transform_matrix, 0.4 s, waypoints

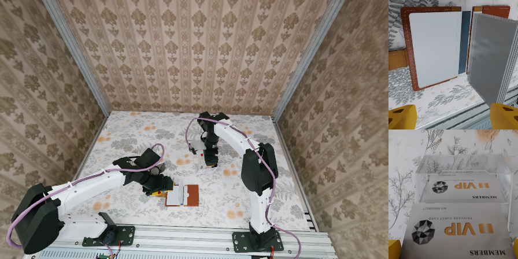R 339 -100 109, -4 10 -99, 99 15 -2, 84. L 164 88 92, -3 -50 -86, 7 -86 50, 56. Camera -116 -40 837, 65 1 -76, 3 -100 1
right matrix: -0.147 0.988 -0.040 0.339 0.984 0.150 0.096 -0.100 0.101 -0.025 -0.995 0.109; gripper: 0.084
left matrix: 0.997 0.074 -0.033 0.164 0.048 -0.864 -0.502 0.088 -0.066 0.498 -0.864 0.092; gripper: 0.056

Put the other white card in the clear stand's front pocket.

right matrix: -0.145 0.989 -0.021 0.346 0.981 0.146 0.128 -0.086 0.129 -0.002 -0.992 0.115; gripper: 0.082
left matrix: 0.999 0.043 0.014 0.174 0.044 -0.853 -0.519 0.081 -0.010 0.519 -0.854 0.106
